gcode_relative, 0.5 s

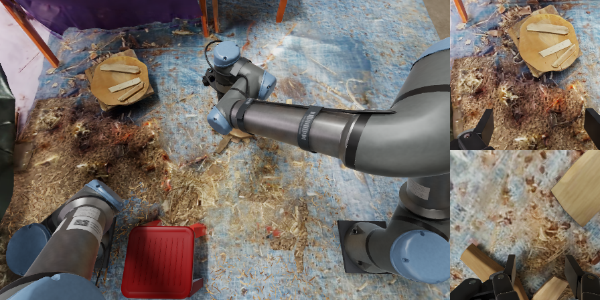R 503 1 66, -2 -1 -100, 69 -73 -1, 51. L 370 542 472, 45 1 -89, 4 -100 1, 88. Camera 73 0 821, 33 1 -95, 2 -100 -1

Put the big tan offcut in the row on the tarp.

T1 G91 G1 X-55.3 Y-17.8 Z3.6 A1.1 B0.7 C17.5 S51.6
